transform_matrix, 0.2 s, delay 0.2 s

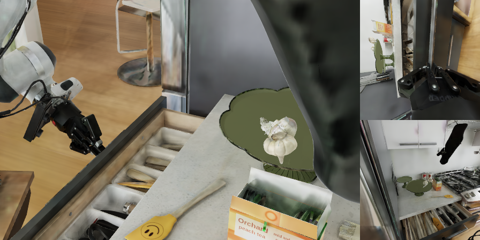R 339 276 -83, 71 -51 -50, -46 21 -86, 14. Camera 544 -652 585, -1 85 -52, 100 1 0
matrix: -0.540 -0.458 0.707 0.339 -0.838 0.207 -0.505 0.276 0.085 -0.865 -0.495 -0.083; gripper: 0.014

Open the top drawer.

matrix: -0.540 -0.458 0.706 0.318 -0.837 0.206 -0.507 0.286 0.087 -0.865 -0.494 -0.083; gripper: 0.000
